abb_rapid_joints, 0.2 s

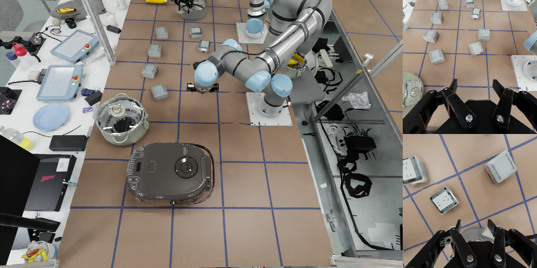R joints 71 -78 108 -121 -89 -87, 547 -421 130, 0 0 -100, 92 -39 0, 72. L joints -47 -87 -105 -99 68 137, 426 452 256, 0 -50 -87, -100 -1 0, 88. Camera 469 1124 1033, -4 -48 -87, -100 0 5
T_ROB_R: MoveAbsJ [70.9,-78.0,107.6,-120.9,-89.1,-86.6], vmax, fine, tool0;
T_ROB_R: g_MoveTo 71.9;
T_ROB_L: MoveAbsJ [-47.1,-86.7,-105.0,-99.1,68.4,136.6], vmax, fine, tool0;
T_ROB_L: g_MoveTo 87.6;

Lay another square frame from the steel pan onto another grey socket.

T_ROB_R: MoveAbsJ [59.6,-77.1,105.9,-119.9,-88.9,-90.3], vmax, fine, tool0;
T_ROB_R: g_MoveTo 72.4;
